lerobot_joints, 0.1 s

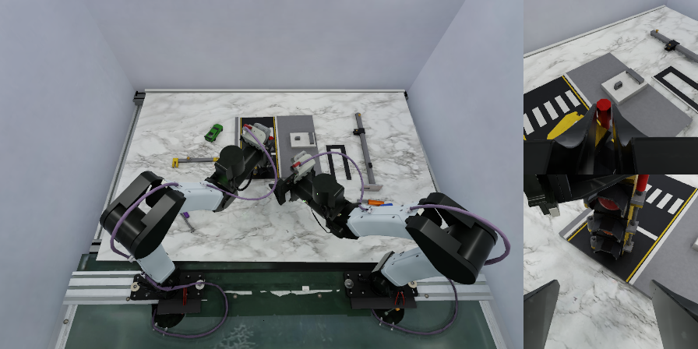R joints 45 86 25 48 7 0, 296 -30 106, 77 60 -22, 62 -78 2, 85. L joints -39 98 41 58 -3 -1, 390 8 172, 82 -57 2, -57 -82 1, 13. Camera -108 40 840, 49 -1 -87, -1 -100 0
{"right_j1.pos": 45.5, "right_j2.pos": 86.0, "right_j3.pos": 25.0, "right_j4.pos": 48.1, "right_j5.pos": 6.7, "right_j6.pos": 0.2, "right_grip.pos": 99, "left_j1.pos": -38.9, "left_j2.pos": 97.7, "left_j3.pos": 41.3, "left_j4.pos": 58.2, "left_j5.pos": -2.8, "left_j6.pos": -0.8, "left_grip.pos": 15}

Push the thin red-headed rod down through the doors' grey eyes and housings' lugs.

{"right_j1.pos": 45.5, "right_j2.pos": 86.0, "right_j3.pos": 25.0, "right_j4.pos": 48.1, "right_j5.pos": 6.7, "right_j6.pos": 0.2, "right_grip.pos": 100, "left_j1.pos": -38.9, "left_j2.pos": 97.7, "left_j3.pos": 41.6, "left_j4.pos": 58.3, "left_j5.pos": -2.8, "left_j6.pos": -0.8, "left_grip.pos": 0}
